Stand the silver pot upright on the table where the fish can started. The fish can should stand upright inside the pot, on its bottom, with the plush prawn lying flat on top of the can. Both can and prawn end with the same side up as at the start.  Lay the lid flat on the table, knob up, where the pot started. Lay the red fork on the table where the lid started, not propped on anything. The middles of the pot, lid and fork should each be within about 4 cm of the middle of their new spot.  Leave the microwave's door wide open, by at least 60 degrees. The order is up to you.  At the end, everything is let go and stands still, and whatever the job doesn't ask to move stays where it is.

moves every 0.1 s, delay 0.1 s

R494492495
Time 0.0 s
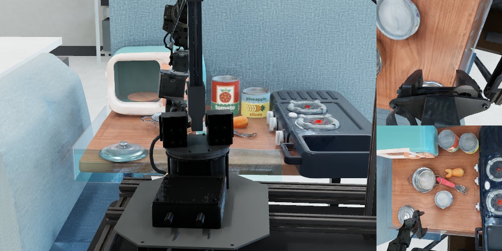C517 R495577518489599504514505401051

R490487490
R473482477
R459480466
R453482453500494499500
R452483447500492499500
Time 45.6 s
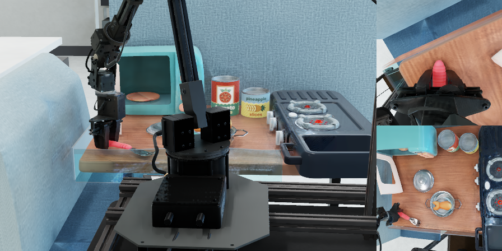C517 R461589523498600501545500589020

R500502500500500500514
R499500500501500501512
hold
hold
hold
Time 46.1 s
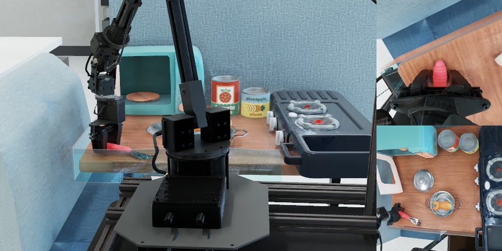C517 R461590523498600501545500589032

hold
hold
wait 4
R500487500
R500475500
R500458498
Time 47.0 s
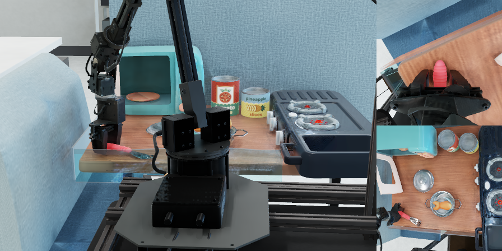C517 R462589522499600500545500589032

R499444498
R497444481502490501519
R495450463502479501519
R494465441501470501511
R494476430502467501500
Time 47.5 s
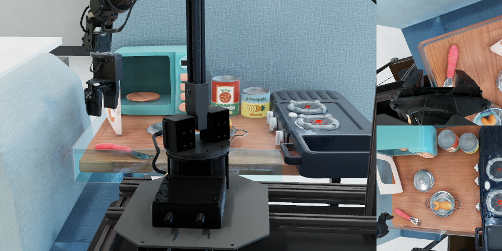C517 R461567512498600499531501595050

R495485427501463500500
R494487428501460501500
R496491438500464501500
R497493447501468501500
R499495462501477500500
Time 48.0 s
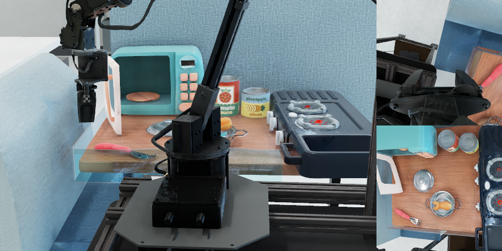C517 R460561480497600499477501597050

R500496473500484499500
R501497486500491499500
R502499494500496499500
R502499499
R502499500
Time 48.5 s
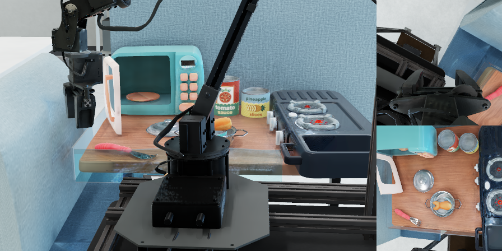C517 R460561471497600498459500591050

R502499500
R502499500
hold
hold
hold
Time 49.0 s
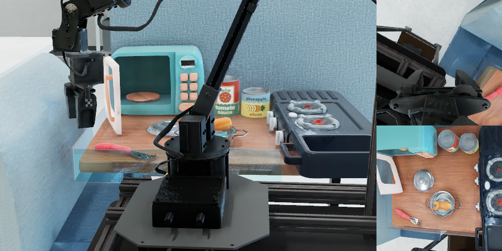C517 R460560471498600498458501591050

hold
hold
hold
hold
hold
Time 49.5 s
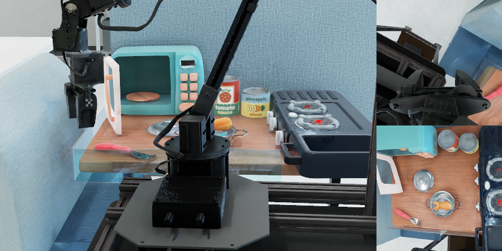C517 R460560471498600498458501591050

hold
hold
hold
hold
hold
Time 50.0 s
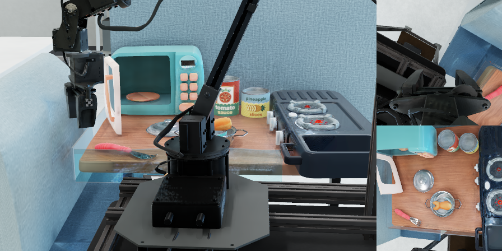C517 R460560471498600498458501591050

hold
